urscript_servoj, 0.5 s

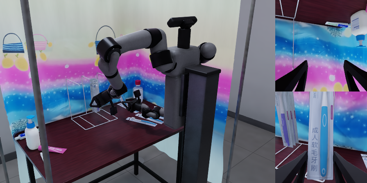R joints 31 9 -27 -105 -16 -19 10, 434 19 153, 96 27 9, 27 -96 2, 39. L joints -67 82 -112 -127 -97 33 -53, 353 298 242, 75 35 -57, -42 91 0, 55. Camera -844 991 811, 72 -61 -34, -65 -76 0
servoj([0.5349, 0.1595, -0.4722, -1.8280, -0.2867, -0.3327, 0.1731]) # right
rq_move(144) # right
servoj([-1.1618, 1.4293, -1.9595, -2.2116, -1.7003, 0.5748, -0.9291]) # left
rq_move(99) # left

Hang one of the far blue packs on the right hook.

servoj([0.5300, 0.1337, -0.4505, -1.8018, -0.2828, -0.3559, 0.1398]) # right
rq_move(157) # right
rq_move(96) # left
